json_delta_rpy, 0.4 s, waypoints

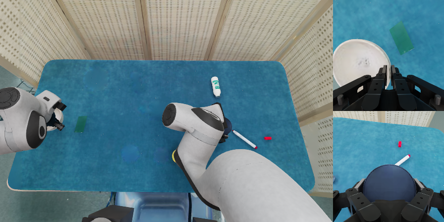R 492 -202 157, 19 -68 -70, -96 -28 2, 79. L 418 510 130, 6 17 -98, -39 -90 -18, 7. Camera 250 4 884, 36 5 -93, 13 -99 0

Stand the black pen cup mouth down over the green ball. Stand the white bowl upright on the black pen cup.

{"right": {"position": {"x": -7.3, "y": -26.6, "z": -42.3}, "rotation": {"roll": 3.0, "pitch": -0.2, "yaw": 0.5}, "grip": 0.46}, "left": {"rotation": {"roll": -0.1, "pitch": 0.0, "yaw": 0.0}, "grip": 0.00}}
